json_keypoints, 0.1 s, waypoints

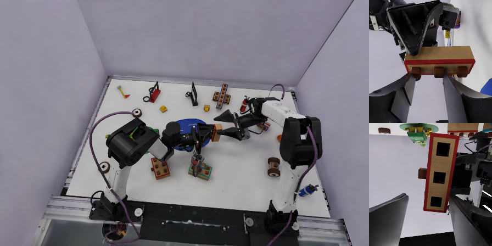R 355 -88 153, -16 85 -50, -98 -18 1, 61. L 338 -52 137, 20 -98 -4, -5 3 -100, 45. Camera -135 50 882, 56 2 -83, 7 -100 3
{"right": {"points": [374.5, -190.5, 212.1, 395.1, -80.7, 152.4, 315.4, -95.4, 152.9]}, "left": {"points": [313.5, 65.2, 141.8, 336.3, -51.2, 104.4, 339.5, -53.2, 169.4]}}

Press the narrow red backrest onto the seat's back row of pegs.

{"right": {"points": [374.0, -190.7, 213.5, 396.0, -82.3, 151.1, 313.8, -97.5, 151.6]}, "left": {"points": [316.5, 62.4, 156.0, 341.3, -55.2, 149.5, 340.8, -54.7, 169.5]}}
